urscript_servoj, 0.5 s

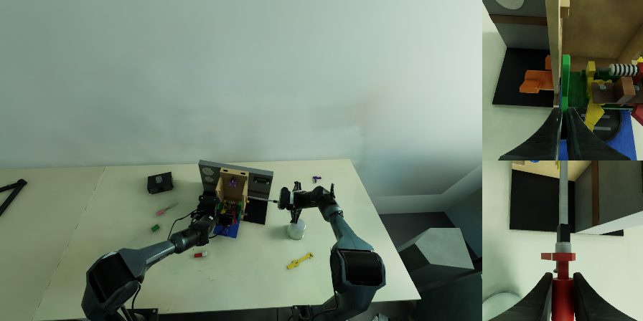R joints -4 98 -65 32 45 -106, 389 -251 148, 39 34 -85, 92 -22 34, 17. L joints -46 104 -60 62 26 -87, 369 40 129, 69 -15 -71, -20 -98 1, 6. Camera -54 -41 936, 66 -3 -75, -3 -100 1
servoj([-0.0704, 1.7021, -1.1274, 0.5637, 0.7882, -1.8415]) # right
rq_move(212) # right
servoj([-0.7959, 1.8120, -1.0459, 1.0807, 0.4485, -1.5118]) # left
rq_move(240) # left

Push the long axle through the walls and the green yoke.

rq_move(255) # right
servoj([-0.8263, 1.8028, -1.0310, 1.0758, 0.5056, -1.5775]) # left
rq_move(255) # left
